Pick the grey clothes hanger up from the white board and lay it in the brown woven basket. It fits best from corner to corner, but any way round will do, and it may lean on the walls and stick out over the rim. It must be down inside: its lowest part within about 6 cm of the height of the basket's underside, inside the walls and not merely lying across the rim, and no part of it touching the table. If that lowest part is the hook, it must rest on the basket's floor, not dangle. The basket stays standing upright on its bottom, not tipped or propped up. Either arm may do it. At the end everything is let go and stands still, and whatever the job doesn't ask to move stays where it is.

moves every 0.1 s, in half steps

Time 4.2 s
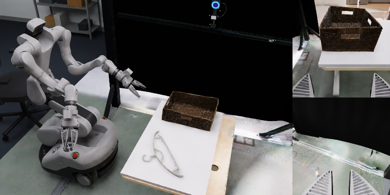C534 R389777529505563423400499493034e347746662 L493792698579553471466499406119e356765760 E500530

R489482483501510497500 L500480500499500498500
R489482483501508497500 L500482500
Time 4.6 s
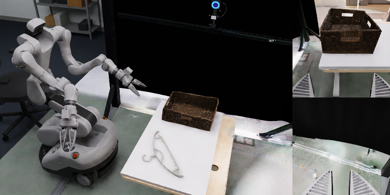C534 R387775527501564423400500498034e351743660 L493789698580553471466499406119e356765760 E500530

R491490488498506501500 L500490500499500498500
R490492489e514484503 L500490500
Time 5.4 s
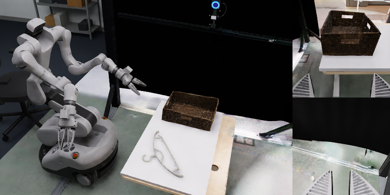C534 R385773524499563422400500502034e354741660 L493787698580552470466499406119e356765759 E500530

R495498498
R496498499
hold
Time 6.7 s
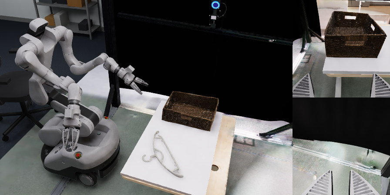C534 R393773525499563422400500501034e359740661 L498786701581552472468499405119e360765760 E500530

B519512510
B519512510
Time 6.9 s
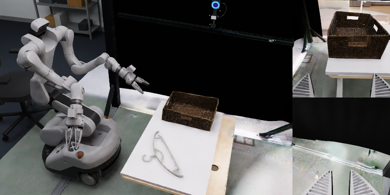C534 R397773526500563422400500500034e362740662 L500787703581552473469499405119e362765761 E500530

B519512510
B519512510
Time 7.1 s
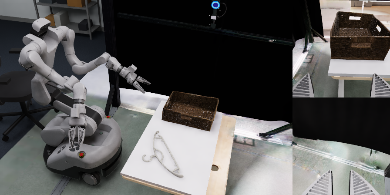C534 R401773527501563422400500499034e365740662 L502787705581552473470499405119e364765761 E500530

B519512509
B518512509
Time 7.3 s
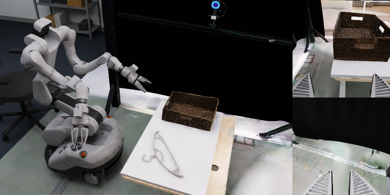C534 R405773528502563422400500498034e368740663 L505787707581552474471499404119e365765762 E500530

B518512510
B518512510
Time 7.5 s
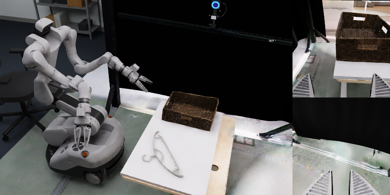C534 R409773529502563422400500497034e370740663 L507787709582552475471499404119e367765762 E500530

B519512510
B519512510
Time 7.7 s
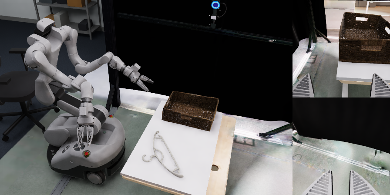C534 R413773530503563422400500496034e373740664 L509787711582552476472499404119e369765763 E500530

B519513510
B519513510
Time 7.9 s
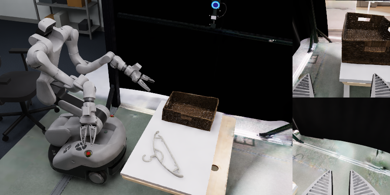C534 R417773531504563422400500495034e376740665 L511787713582552477473499404119e371765764 E500530

B519513509
B519512509
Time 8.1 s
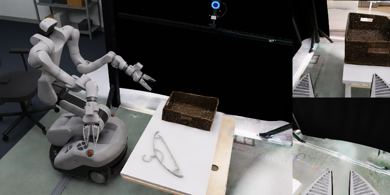C534 R422773533505563423400500494034e379740666 L514787715582552478474499403119e372765765 E500530

B519512509
B519512510
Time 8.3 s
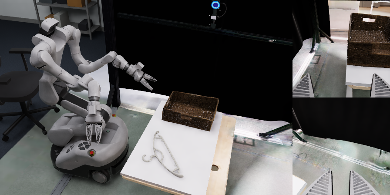C534 R425773534506563423400500493034e381740666 L516787717583552478475499403119e374765765 E500530

B519512510
B519512510
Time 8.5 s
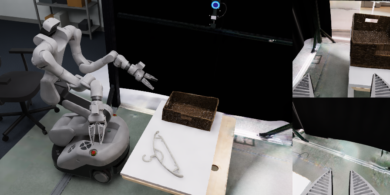C534 R430773535506563423400500492034e384740667 L518787719583552479476499403119e376765766 E500530

B519512510
B519512510
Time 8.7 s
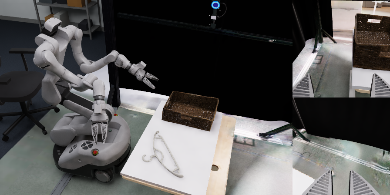C534 R434773536507563423400500491034e387740668 L520787722583552480477499403119e378765767 E500530

B519512510
B519512510
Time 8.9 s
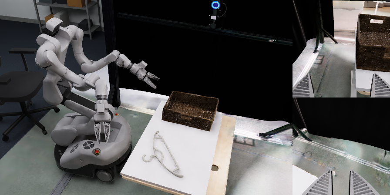C534 R438773538508563423401500490034e389740669 L523787724583552481478499402119e379765767 E500530

B519512510
B519512510
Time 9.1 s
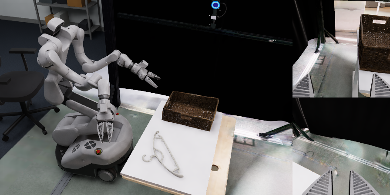C534 R442773539509563423401500489034e392740670 L525787726583552482479499402119e381765768 E500530

B519512509
B519512510
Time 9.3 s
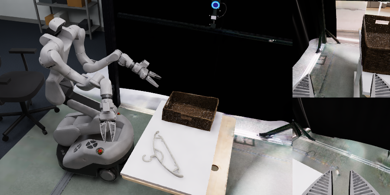C534 R446773540509563423401500488034e395740670 L527787728584552483480499402119e383765769 E500530

B519512510
B519512510
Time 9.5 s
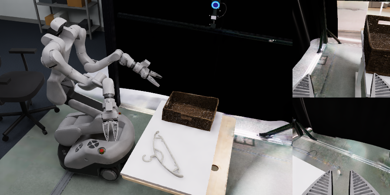C534 R450773542510563423401500487034e398740671 L529787730584552483481499402119e384765770 E500530

B519512510
B519512509
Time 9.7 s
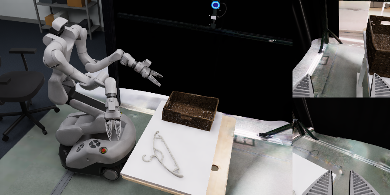C534 R454773543511563423401500486034e400740672 L531787733584552484482499402119e386765770 E500530

B519512510
B519512510
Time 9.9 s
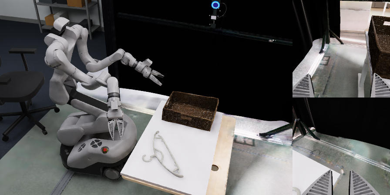C534 R458773545512563423401500485034e403740673 L533787735584552485483499401119e388765771 E500530

B519512510
B519512510
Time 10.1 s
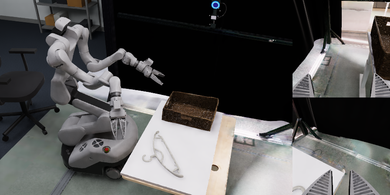C534 R462773546513563423401500484034e405740674 L535787737584552486484499401119e390765772 E500530

B519512510
B519512509
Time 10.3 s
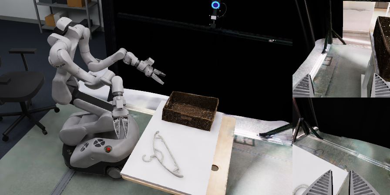C534 R465773548513563424401500483034e408740675 L537787740584552487485499401119e391765773 E500530

B519512509
B519512510
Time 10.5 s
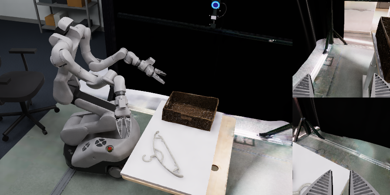C534 R469773550514563424402500482034e411740676 L539787742585552488486499401119e393765774 E500530

B519512510
B519512510
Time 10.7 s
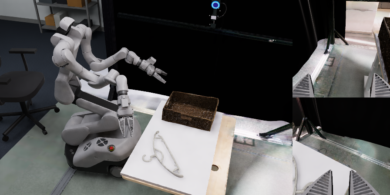C534 R473773551515563424402500481034e413740677 L541787744585552488487499401119e394765775 E500530

B519512510
B519512509
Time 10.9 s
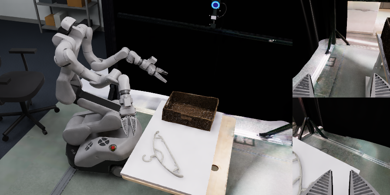C534 R477773553516563424402500480034e416740679 L543787747585552489488499401119e396765776 E500530

B519511510
B519511510
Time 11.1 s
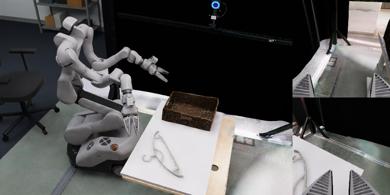C534 R481773555516563424402500479034e419740680 L545787749585552490489499401119e398765777 E500530

B519511510
B519512510
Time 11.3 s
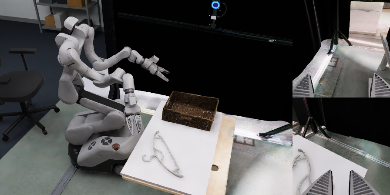C534 R485773556517563424402500478034e421740681 L547787751585552491490499400119e399765777 E500530

B519512509
B519512510
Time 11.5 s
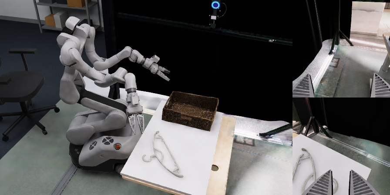C534 R488773558518563424403500477034e424740682 L548787754585552492491499400119e401765778 E500530

B519512510
B519512510
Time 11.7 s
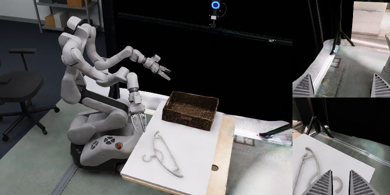C534 R492773560519563425403500476034e426740683 L550787756585552493492499400119e402765779 E500530

B519512510
B519512509
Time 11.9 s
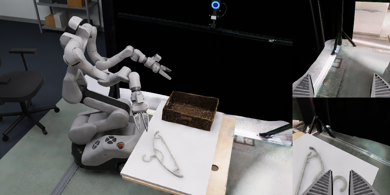C534 R496773562519563425403500475034e429740684 L552787759585552494493499400119e404765780 E500530

B519512509
B519512509
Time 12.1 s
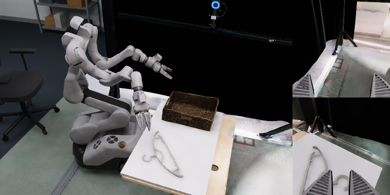C534 R500773564520563425403500474034e431740686 L554787761585552494494499400119e406765781 E500530

B519511510
B519511510
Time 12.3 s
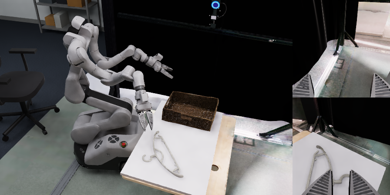C534 R503773566521563425404500473034e434740687 L556787764585552495495499400119e407765782 E500530

B519511510
B519512510
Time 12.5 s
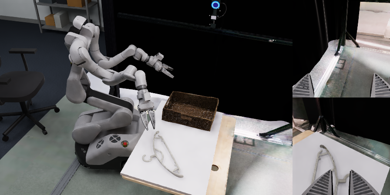C534 R507773568522563425404500472034e436740688 L557787766585552496496499400119e409765783 E500530

B519512510
B519512510
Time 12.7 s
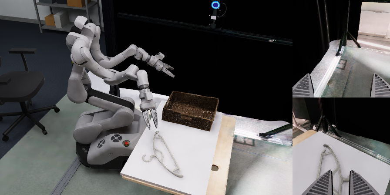C534 R511773570522563426404500471034e439740689 L559787769585552497497499400119e410765784 E500530

B519512510
B519512510
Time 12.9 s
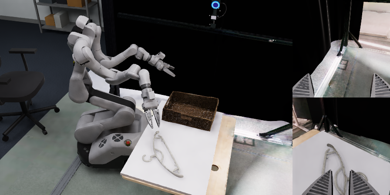C534 R514773572523563426404500470034e441740691 L561787771585552498498499400119e412765785 E500530

B515509507
B511506504
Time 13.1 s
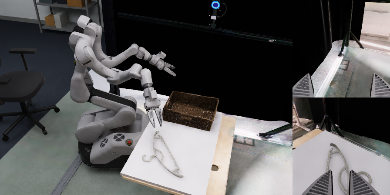C534 R518773574524563426405500470034e443740692 L562787773585552499499499400119e413765786 E500530

B507504501
hold
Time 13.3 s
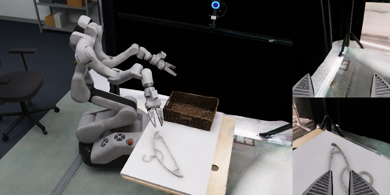C534 R519773574524563426405500470034e444740692 L563787774585552499499499400119e414765787 E500530

hold
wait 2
R506524482506500502500
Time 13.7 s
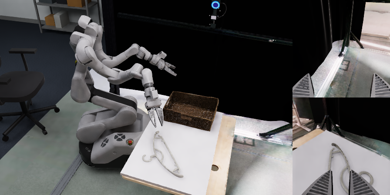C534 R519774574523564426405500470034e445740692 L563787774585552499499499400119e414765787 E500530

R512546462512500504500
R518546462512498504500
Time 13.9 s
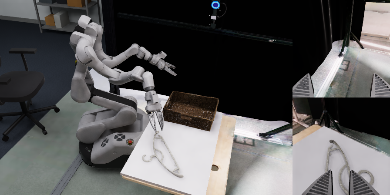C534 R519779569522567429404500470034e448739688 L563787774585552499499499400119e414765787 E500530

R520544464512498504500
R520554462514498504500
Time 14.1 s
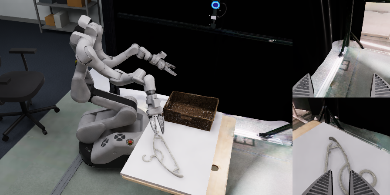C534 R521784566521570432405500470034e451738683 L563787774585552499499499400119e414765787 E500530

R518548466512498504500
R516548468512498504500
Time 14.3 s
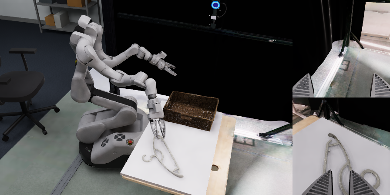C534 R522789562520574435405499470034e454737678 L563787774585552499499499400119e414765787 E500530

R516554470514498504500
R514550472512498504500
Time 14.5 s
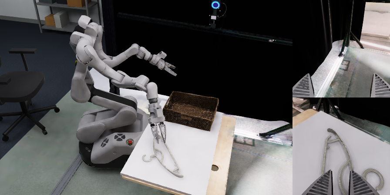C534 R523795559519577439405499470034e456736674 L563787774585552499499499400119e414765787 E500530

R510528482506498502500
R508524488506498500500
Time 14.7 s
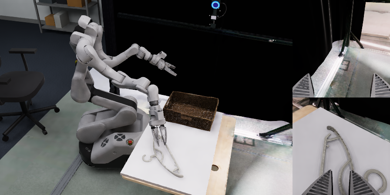C534 R523798558518578441405499469034e458735671 L563787774585552499499499400119e414765787 E500530

R506530492506498500500e512486484
R504528492506500502500e512484486
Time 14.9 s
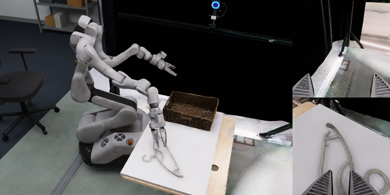C534 R523801557518580442405499469034e458734669 L563787774585552499499499400119e414765787 E500530

R508520498
R506516496504500500500
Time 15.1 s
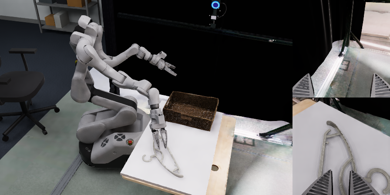C534 R524803557518580443405499469034e459733668 L563787774585552499499499400119e414765787 E500530

R502516496
R504512496504500500500
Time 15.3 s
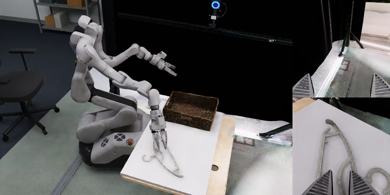C534 R524805556517581444405499469034e459733667 L563787774585552499499499400119e414765787 E500530

R504512498
R504510498
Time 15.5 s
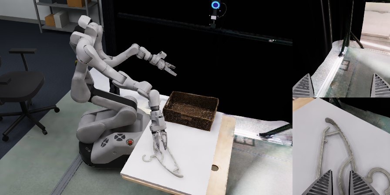C534 R524806556517582445405499469034e460733666 L563787774585552499499499400119e414765787 E500530

R504512498504498500500
R504512498
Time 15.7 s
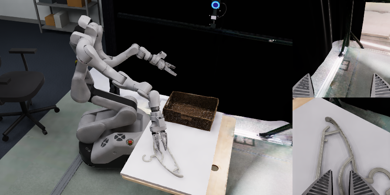C534 R524807555517582445405499469034e460733665 L563787774585552499499499400119e414765787 E500530

R502506500
R502504504
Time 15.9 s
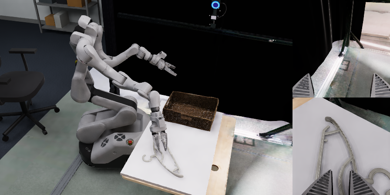C534 R524807555517582446405499469034e460732665 L563787774585552499499499400119e414765787 E500530

R502504504
R502504504
R502504504
hold
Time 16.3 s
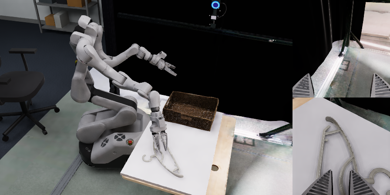C534 R525807555518582446405499468034e460732665 L563787774585552499499499400119e414765787 E500530

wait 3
R500512500
R500522502
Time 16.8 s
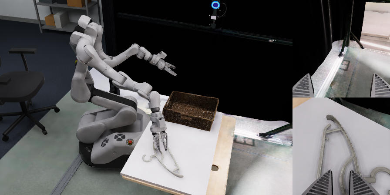C534 R525809556518583447405500468034e460733665 L563787774585552499499499400119e414765787 E500530

R498522500
R498518498
